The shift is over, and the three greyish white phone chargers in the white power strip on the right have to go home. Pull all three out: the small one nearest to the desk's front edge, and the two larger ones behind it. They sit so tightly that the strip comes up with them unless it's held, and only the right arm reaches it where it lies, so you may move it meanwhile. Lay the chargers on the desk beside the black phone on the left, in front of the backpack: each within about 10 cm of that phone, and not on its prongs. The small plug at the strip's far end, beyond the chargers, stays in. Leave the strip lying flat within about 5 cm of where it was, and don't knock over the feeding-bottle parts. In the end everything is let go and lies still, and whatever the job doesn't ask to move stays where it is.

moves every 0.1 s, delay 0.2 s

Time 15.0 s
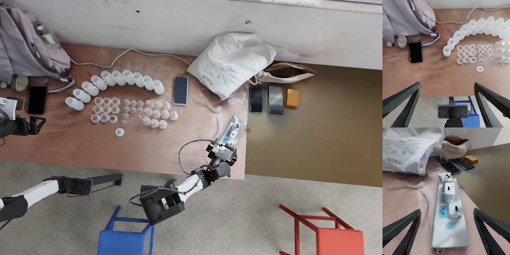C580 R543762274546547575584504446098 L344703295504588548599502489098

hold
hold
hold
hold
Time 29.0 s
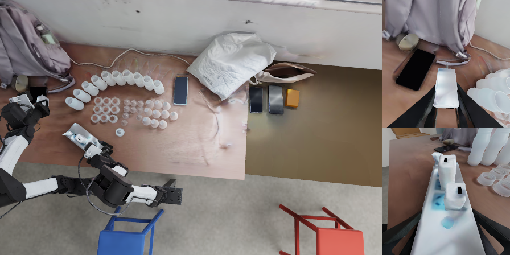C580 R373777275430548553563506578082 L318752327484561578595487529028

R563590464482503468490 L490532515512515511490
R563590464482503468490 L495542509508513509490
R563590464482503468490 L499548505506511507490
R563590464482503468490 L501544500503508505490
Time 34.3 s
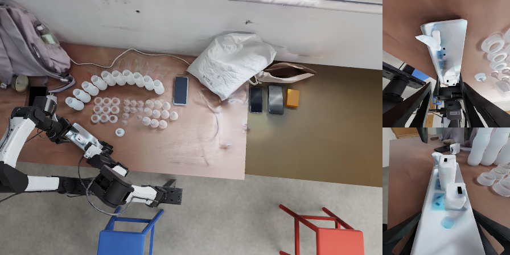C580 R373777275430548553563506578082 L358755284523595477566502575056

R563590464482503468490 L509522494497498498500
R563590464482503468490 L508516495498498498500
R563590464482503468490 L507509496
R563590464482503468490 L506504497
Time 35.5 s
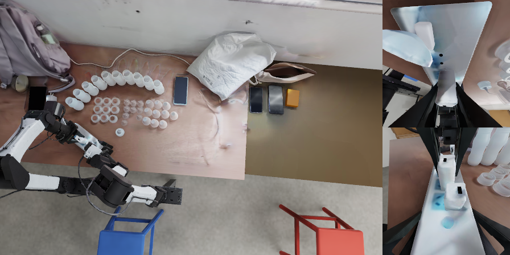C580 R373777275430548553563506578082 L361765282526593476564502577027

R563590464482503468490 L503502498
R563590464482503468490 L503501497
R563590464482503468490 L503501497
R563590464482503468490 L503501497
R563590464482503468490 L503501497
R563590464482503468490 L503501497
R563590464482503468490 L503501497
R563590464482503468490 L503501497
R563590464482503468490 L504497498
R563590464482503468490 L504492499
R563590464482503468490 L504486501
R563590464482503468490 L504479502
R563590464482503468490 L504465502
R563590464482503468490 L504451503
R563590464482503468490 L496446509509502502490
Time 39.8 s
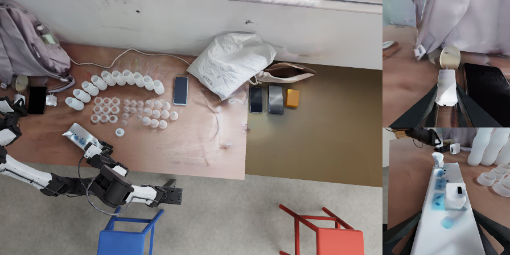C580 R373777275430548553563506578082 L269774336483538591598499518027

R563590464482503468490 L494504497
R563590464482503468490 L495504497
R563590464482503468490 L495504498
R563590464482503468490 L495504498
R563590464482503468490 L495503498
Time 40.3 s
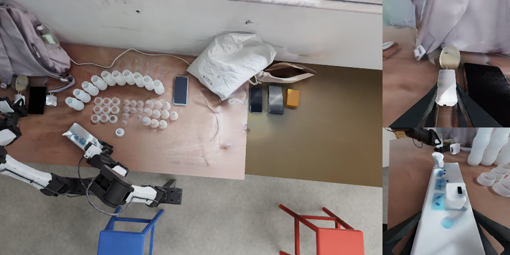C580 R373777275430548553563506578082 L269774336484537592599500517027

R563590464482503468490 L496503498
R563590464482503468490 L496503498
R563590464482503468490 L496503498
R563590464482503468490 L496503498
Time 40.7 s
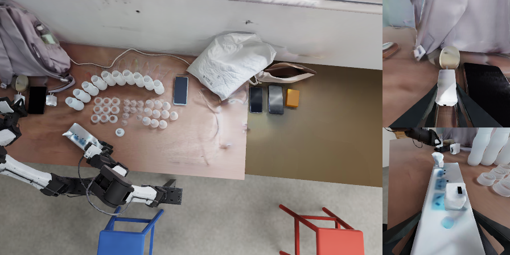C580 R373777275430548553563506578082 L268774336485537592599500516027

R563590464482503468490 L497503498
R563590464482503468490 L497503499
R563590464482503468490 L497503499
R563590464482503468490 L497503498499499500526
R563590464482503468490 L498503498499499500526
R563590464482503468490 L499501499500499500521
R563590464482503468490 L505491505503503501500
R563590464482503468490 L507492505502503501500
R563590464482503468490 L507492505502503501500
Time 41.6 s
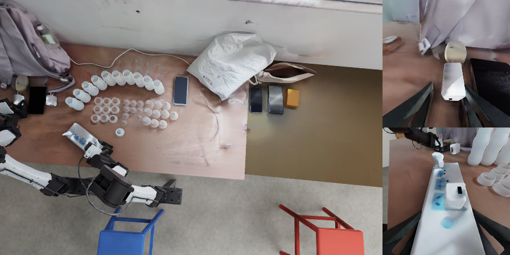C580 R373777275430548553563506578082 L266777334481540590598500520052

R563590464482503468490 L507480502502503501500
R563590464482503468490 L506468499502503501500
R563590464482503468490 L511448492501502500500
R563590464482503468490 L514427489501501501500
R563590464482503468490 L532429482495498498500
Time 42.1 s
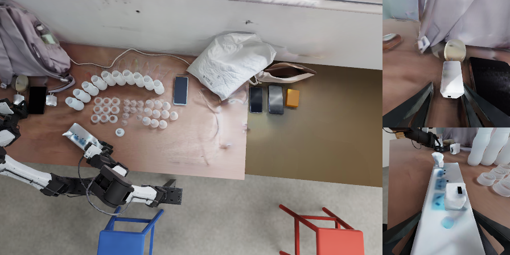C580 R373777275430548553563506578082 L268776332483544588598498520052

R563590464482503468490 L549443476488495496500
R563590464482503468490 L563464471481493492500
R563590464482503468490 L567474471479491491500
R563590464482503468490 L562477469478488491500
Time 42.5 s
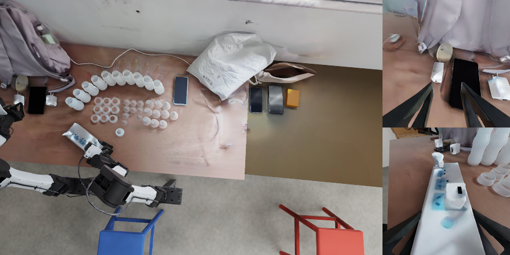C580 R373777275430548553563506578082 L283760323486560579597493523052

R563590464482503468490 L560479468478486491500
R563590464482503468490 L559479468478484491505
R563590464482503468490 L558476471479483492505
R563590464482503468490 L556471476481482493500
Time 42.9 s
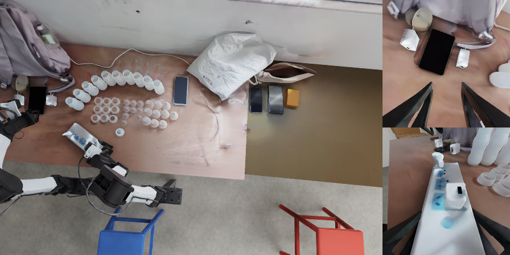C580 R373777275430548553563506578082 L306758311491583555594489531053

R563590464482503468490 L557468478483482492500
R563590464482503468490 L559471477482481491500
R563590464482503468490 L561473478482480490500
R563590464482503468490 L564475478482480490500
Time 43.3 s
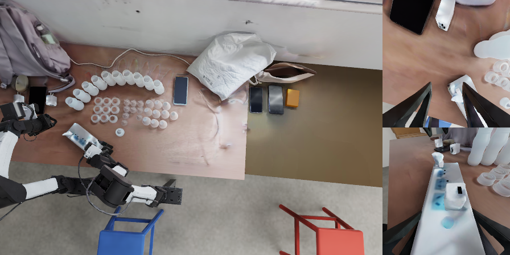C580 R373777275430548553563506578082 L330755298498597523590491544056

R563590464482503468490 L567481477480479489500
R563590464482503468490 L568489475478479487500
R563590464482503468490 L569495474478479486500
R563590464482503468490 L559508476481481487500
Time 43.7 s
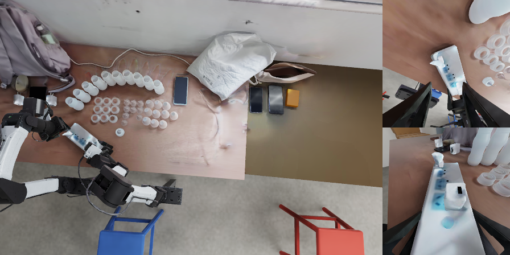C580 R373777275430548553563506578082 L353749287506599492582499557056

R563590464482503468490 L550519477484483488500
R563590464482503468490 L535528479488487491500
R563590464482503468490 L525533480490490493500
R563590464482503468490 L516530486493493495500
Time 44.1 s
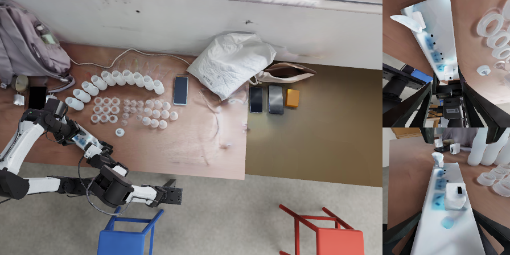C580 R373777275430548553563506578082 L367754281517596478575502566056

R563590464482503468490 L511527489495495496500
R563590464482503468490 L509519492496496497500
R563590464482503468490 L508513492497497498500
R563590464482503468490 L507506494498497498500
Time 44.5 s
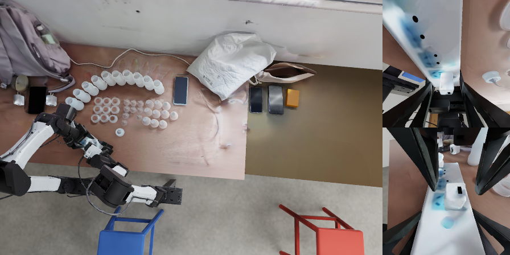C580 R373777275430548553563506578082 L371765278522594474572503570056

R563590464482503468490 L506502494498497498500
R563590464482503468490 L506500495498498498500
R563590464482503468490 L506499496498498498500
R563590464482503468490 L505499496498498498460
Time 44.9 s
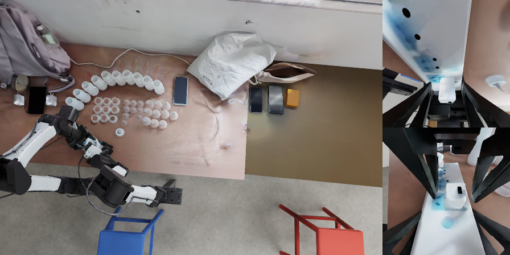C580 R373777275430548553563506578082 L372767277522594473571503570056

R563590464482503468490 L505499497499498498460
R563590464482503468490 L505499497499498499464
R563590464482503468490 L504499497499498499476
R563590464482503468490 L504499497499498499476
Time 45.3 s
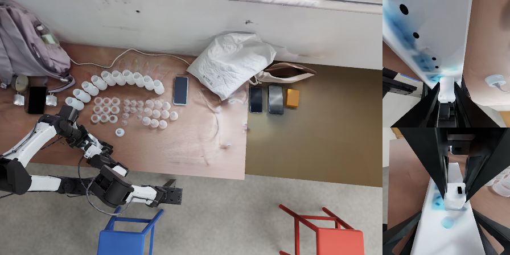C580 R373777275430548553563506578082 L372767277523594473571503571025

R563590464482503468490 L504499497499498499476
R563590464482503468490 L504499497
R563590464482503468490 L504499497
R563590464482503468490 L504499497
R563590464482503468490 L504499497
R563590464482503468490 L504499497
R563590464482503468490 L504499497
R563590464482503468490 L504499497
R563590464482503468490 L504499497
R563590464482503468490 L505494498
R563590464482503468490 L505490499
R563590464482503468490 L506483501
R563590464482503468490 L506476501
R563590464482503468490 L506461502
R563590464482503468490 L506446502
R563590464482503468490 L498437512509501500490
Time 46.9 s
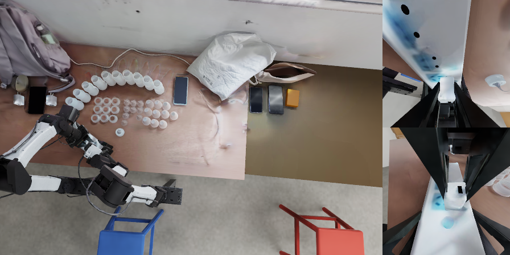C580 R373777275430548553563506578082 L372767277522594473571504570024

R564590465482503468490 L490439521519504502490
R564590465482503468490 L477456535529509507490
R563590465482503468490 L465467535531513512490
R563590464482503468490 L453481536533513515490
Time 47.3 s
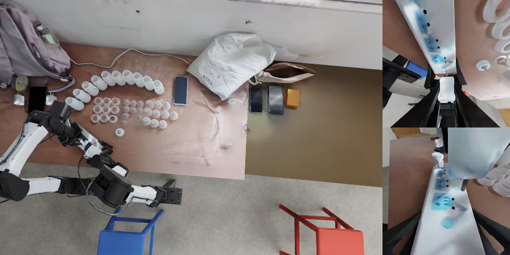C580 R373777275430548553563506578082 L371749280520596481573499569024

R563590465482503468490 L446488537534514517490
R563590465482503468490 L441497530532514519490
R563590465482503468490 L440504524529515520490
R564590465482503468490 L440506522527515520490
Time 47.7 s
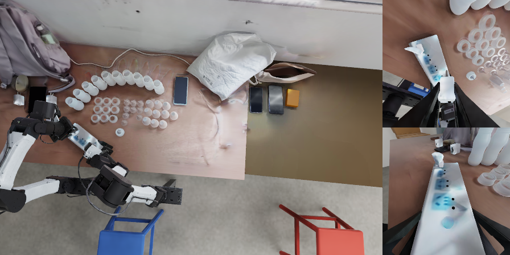C580 R373777275430548553563506578082 L360746291510599512579485559024

R564590465482503468490 L441506521526516520490
R564590464482503468490 L443505520526516521490
R563590464482503468490 L445506519525516521490
R563590465482503468490 L450506517524516519490
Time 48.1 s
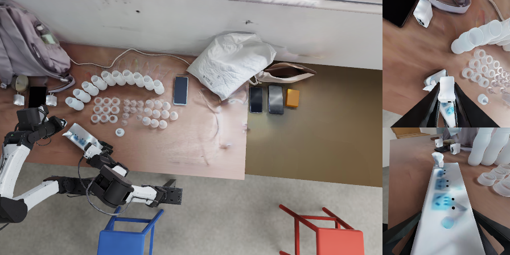C580 R373777275430548553563506578082 L342750301497589545587481545024

R564590465482503468490 L455506516522516518490
R563590465482503468490 L462506515521517516490
R564590464482503468490 L466507516519516515490
R564590465482503468490 L472514513516515513490
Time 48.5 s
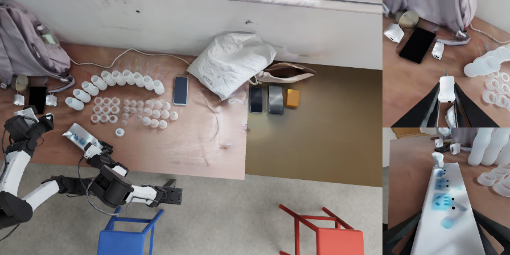C580 R373777275430548553563506578082 L324753309486569571594487531024

R564590465482503468490 L477516512515514511490
R563590465482503468490 L484521509513513509490
R563590464482503468490 L489526508511512507490
R564590465482503468490 L496533505508510506490
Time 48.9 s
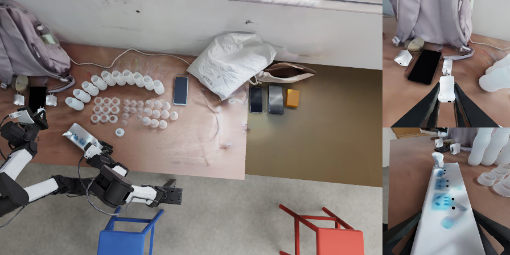C580 R373777275430548553563506578082 L312757316486549586598495518024

R564590465482503468490 L500538503506507505490
R563590465482503468490 L501535499502505503490
R563590465482503468490 L500532497
R564590465482503468490 L497519498
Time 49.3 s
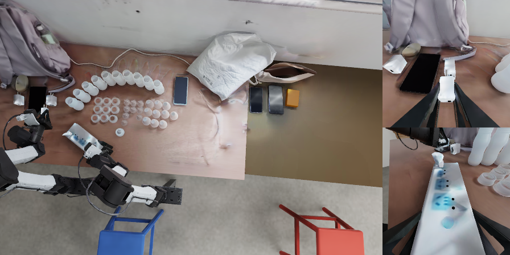C580 R373777275430548553563506578082 L311770318492538592600499509024

R564590465482503468490 L495512499
R563590465482503468490 L495505499
R563590464482503468490 L494502499
R564590465482503468490 L494501499
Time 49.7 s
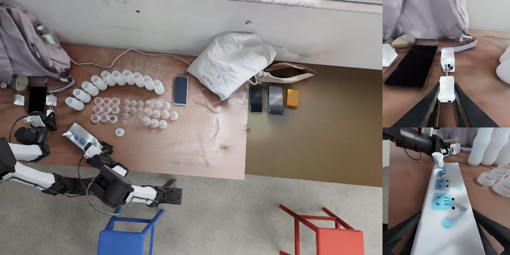C580 R373777275430548553563506578082 L312775318494538592600499507024

R564590465482503468490 L494501499
R564590464482503468490 L494501499
R563590464482503468490 L494501498
R564590465482503468490 L494501499
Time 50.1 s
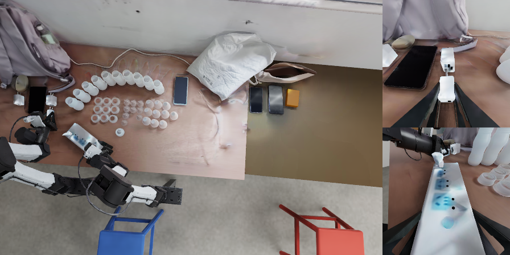C580 R373777275430548553563506578082 L312775318494538592600500507024

R564590465482503468490 L495501499
R563590465482503468490 L496501500
R563590464482503468490 L497501500
R564590465482503468490 L497501500
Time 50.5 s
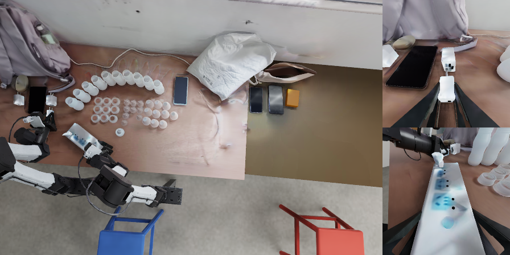C580 R373777275430548553563506578082 L311775318494538592600501506024

R563590465482503468490 L497501500
R563590465482503468490 L497501500
R563590465482503468490 L498501500
R563590465482503468490 L498501500
R564590465482503468490
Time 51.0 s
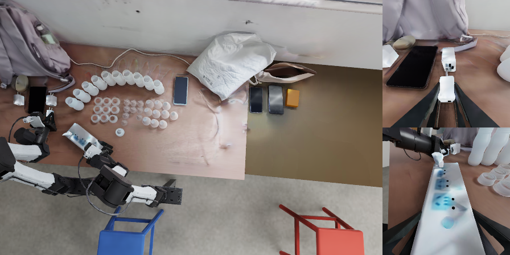C580 R373777275430548553563506578082 L311775318494538592600501506024

R563590465482503468490
R549567472486503475490 L499500500500499500529
R535544480490502482490 L499501500500499500529
R518517490495501491490 L499500500500499500523
R502495499500500499490 L503495502
R501487499 L504493503502502500500
R503479499 L504493503502502500500
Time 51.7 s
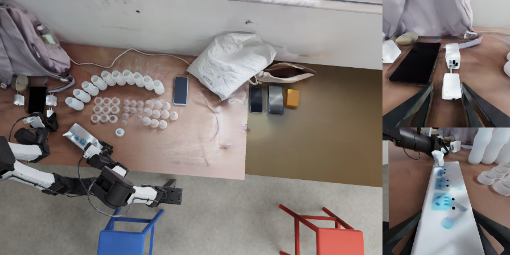C580 R374777274431550552563506578082 L309777317491540591600501509052

R502456500 L504487501502502500500
R500435502502501503490 L504481500502502500500
R508419506504501507490 L503466497503502500500
R514407512507501513490 L504456494503502500500
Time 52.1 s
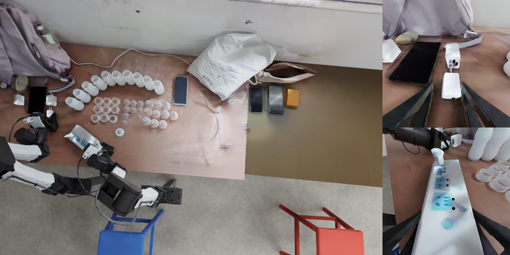C580 R379773271437562548562502578081 L309776317491540591600501509052

R532410518510500517490 L503448491504502501500
R548421521511500518490 L503446490504502501500
R558442515510498516490 L502449490503502501500
R561466505507495511490 L501449493504502502500
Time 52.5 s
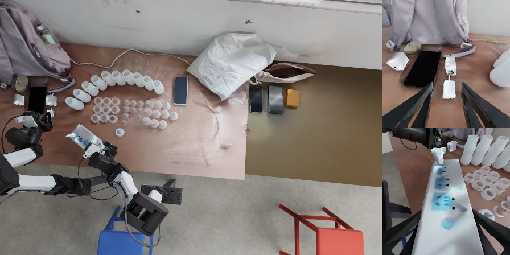C580 R389756273436560549562504578081 L310764315492541591600500509052

R554479498505492509490 L499454499506502504500
R547477497507491509490 L498462501506502504500
R541472496509490510490 L499478502503502503500
R539472496509490509490 L499486502503502502500
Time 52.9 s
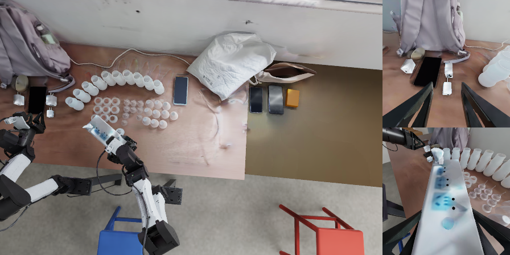C580 R414749278435555553567507574081 L311751311492540591600499509052

R538474496510491508490 L499488503503502502500
R538470499512491508490 L499489503503502502500
R539463504516492507490 L499489503503502502500
R542460508518492506490 L499489503503502502500
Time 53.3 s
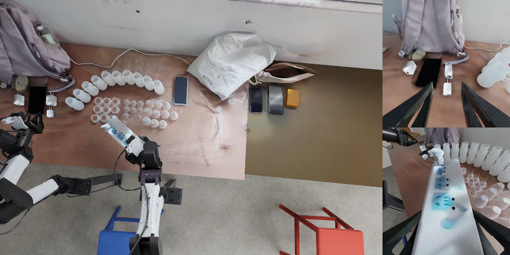C580 R433751276435555552568514572081 L311749311492540591600499509052

R544461510519493504490 L500490503503502502500
R546464512521495503490 L500494502
R552466514523497500490 L500497501
R558469514523499499490 L499498501
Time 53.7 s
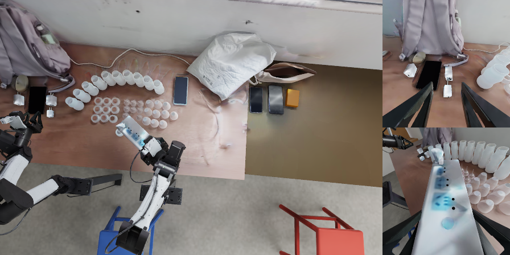C580 R450748275433554552570521568081 L311747312493538592600500508052

R570472516522504497490
R580476517522508495490
R586481515519516494490
R588486512515523495490
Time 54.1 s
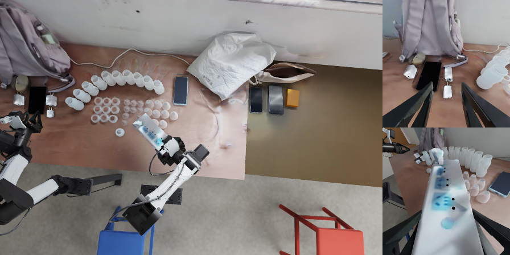C580 R474744277436550559574519565081 L311747312493537592600500507052

R581489508511529497490
R575489507507533501490
R562489504504535508490
R550491500503536513490
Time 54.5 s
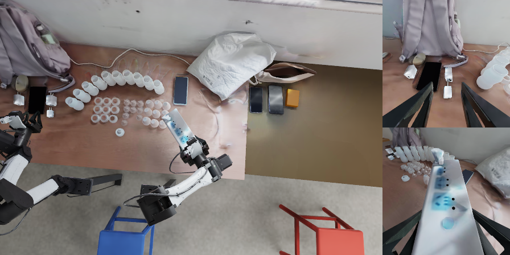C580 R504745279462551577589499545081 L310747312493537593600501507052

R539494496502536516490
R536495495502537517490
R537497494503538517490
R539499493503539516490
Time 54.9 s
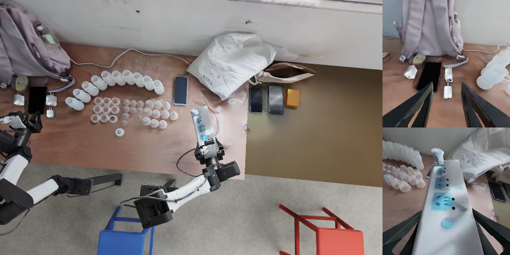C580 R522747278494550586599495510081 L310747312493537593600501507052

R541504492503540514490
R544508491503540512490
R540522492503537510490
R536537493503533508490
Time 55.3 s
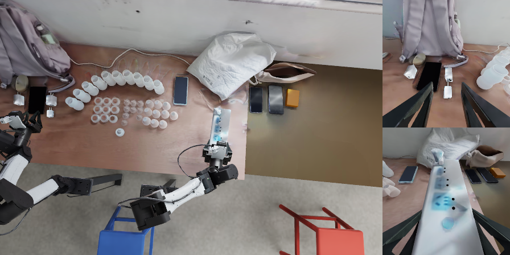C580 R536750275525551582596499472081 L310747312493537593600501507052

R521555495502523509490
R509562496502514509490
R503549498503508507490
R501535501504504504490
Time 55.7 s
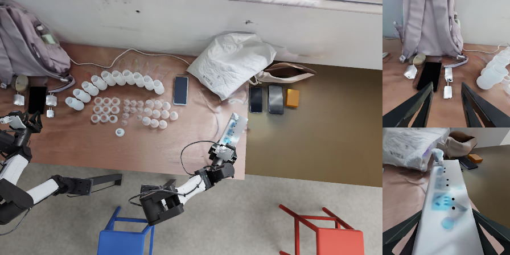C580 R544767272543553573586502449081 L310747312493537593600501507052

R502519503505503501490
R502510504505502500490
R500505503504502501490
R498503502503502502490
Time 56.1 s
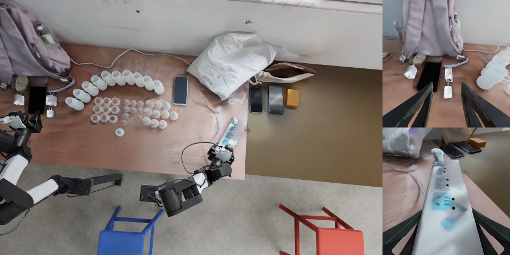C580 R544777272544553573585503447081 L310747312493537593600501507052

R498503501502502502490
R498503501502502502490
R498503501502502502490
R498503501502502502490
R497503501502501502490
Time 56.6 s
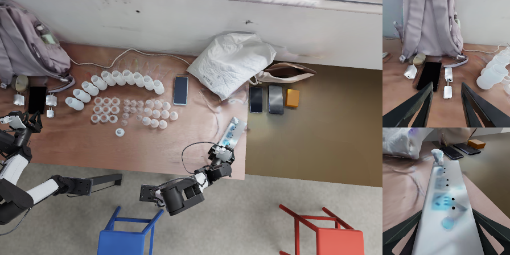C580 R545777272544552573585504447081 L310747312493537593600501507052

R497503501
R497503501
R497503501
R497503501
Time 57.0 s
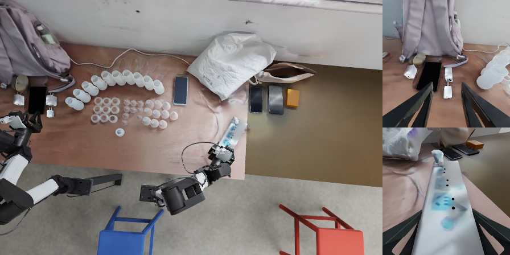C580 R545777273545551573584505446081 L310747312493537593600501507052

R497502501
R497502501
R497502501499499501518
R498502500499499501518
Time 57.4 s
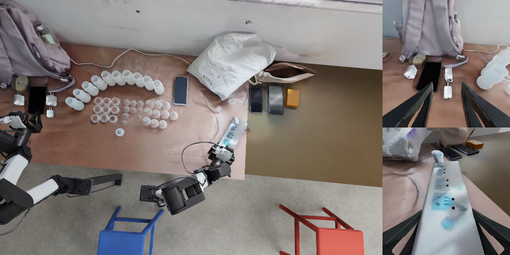C580 R545777273545551573583505445081 L310747312493537593600501507052

R498502500499500501514
R502500497
R503499497
R503499497
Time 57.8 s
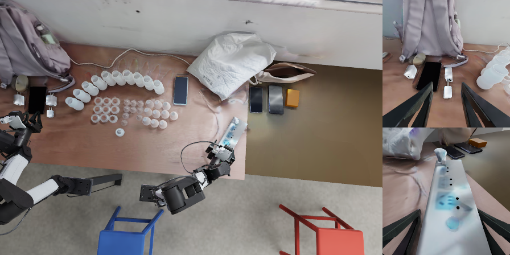C580 R543778274543552574584506447098 L310747312493537593600501507052

R506491496
R508484495
R510467497501500497500
R513451500503500495500
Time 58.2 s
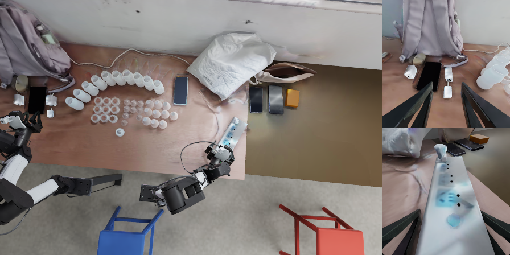C580 R542779273541554573584508446098 L310747312493537593600501507052

R515429503504500492500
R516413505504500491500
R517418505505500489500
R517429505505500489500
